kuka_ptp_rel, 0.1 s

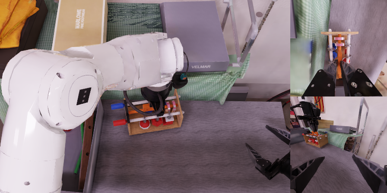R joints -86 12 22 -107 70 -47 14, 321 -323 -3, 75 58 -31, 61 -79 0, 88. L joints -35 -100 60 -81 -106 39 -34, 422 -16 17, 0 2 -100, -98 -18 0, 10. Camera 24 3 876, 44 0 -90, 1 -100 0

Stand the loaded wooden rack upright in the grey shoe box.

R: GRIP(88.0)
L: PTP_REL {A1 -2.98, A2 0.25, A3 -0.56, A4 -1.29, A5 3.77, A6 -2.33, A7 -3.86}
L: GRIP(0.0)
